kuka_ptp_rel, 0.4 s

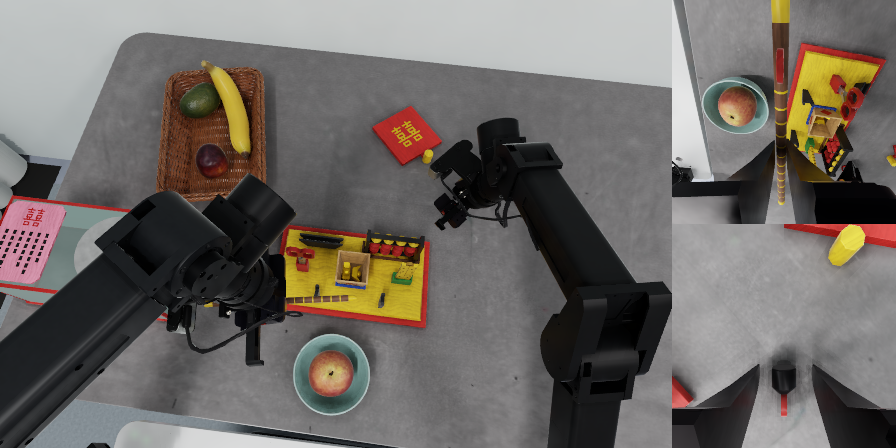R joints 11 140 119 -53 -11 -37, 519 -178 20, 20 23 -95, 75 -66 0, 43. L joints -35 94 94 -78 10 -134, 259 89 207, 4 -25 -97, 99 16 0, 7. Camera 144 5 765, 38 4 -92, 11 -99 0

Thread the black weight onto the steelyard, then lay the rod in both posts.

R: PTP_REL {A1 -0.02, A2 0.31, A3 0.78, A4 -0.83, A5 0.05, A6 -0.19}
R: GRIP(8.2)
L: GRIP(0.0)
